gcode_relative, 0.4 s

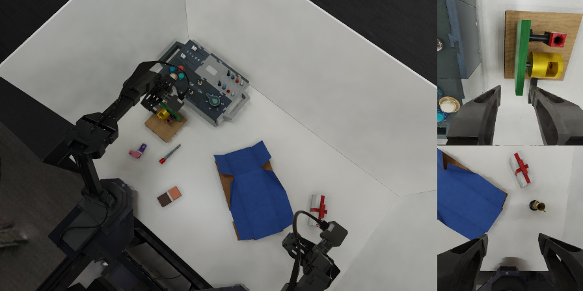R 298 -290 346, 26 0 -97, 2 -100 1, 67. L 408 405 111, 1 -1 -100, -100 1 -1, 38. Camera 205 -39 1269, 17 13 -98, 64 -77 1

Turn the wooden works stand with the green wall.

T2 G91 G1 X-0.4 Y0.5 Z-8.5 A0.0 B0.0 C0.0 S35.8
